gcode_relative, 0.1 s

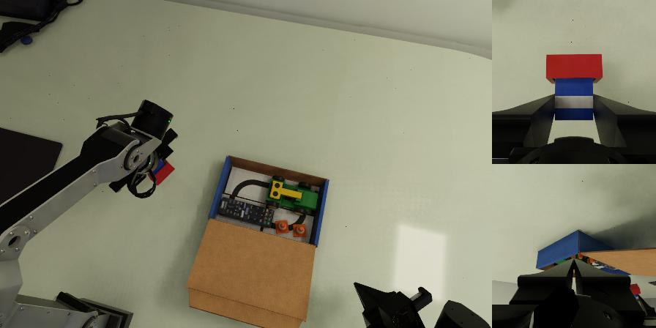R 196 -208 117, 51 49 -71, -69 72 0, 0. L 350 276 104, 26 22 -94, -85 52 -11, 38. Camera 155 0 771, 34 9 -94, 24 -97 -1

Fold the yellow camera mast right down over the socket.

T2 G91 G1 X2.1 Y-14.8 Z-0.5 A-2.4 B1.4 C0.9 S14.6
